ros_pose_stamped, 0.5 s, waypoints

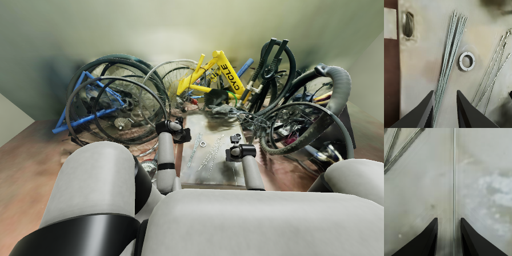R 463 -168 271, 43 1 -90, -1 -100 -1, 24. L 520 95 367, 43 -38 -82, 0 -91 42, 23. Base. Camera 66 64 935, 69 1 -72, 3 -100 0
right_pose: {position: {x: 0.4629, y: -0.1677, z: 0.2712}, orientation: {x: -0.976, y: 0.006, z: -0.219, w: 0.005}}
right_gripper: {position: 0.0238}
left_pose: {position: {x: 0.5198, y: 0.0950, z: 0.3671}, orientation: {x: 0.953, y: 0.048, z: 0.213, w: 0.208}}
left_gripper: {position: 0.0232}
base: {forward: 0.0000, left: 0.0000, turn_left: 0.000}

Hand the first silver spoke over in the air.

right_pose: {position: {x: 0.4635, y: -0.1667, z: 0.2714}, orientation: {x: -0.975, y: 0.010, z: -0.222, w: 0.000}}
right_gripper: {position: 0.0000}
left_pose: {position: {x: 0.5200, y: 0.0949, z: 0.3678}, orientation: {x: 0.953, y: 0.045, z: 0.218, w: 0.205}}
left_gripper: {position: 0.0236}
base: {forward: -0.0002, left: 0.0001, turn_left: 0.000}
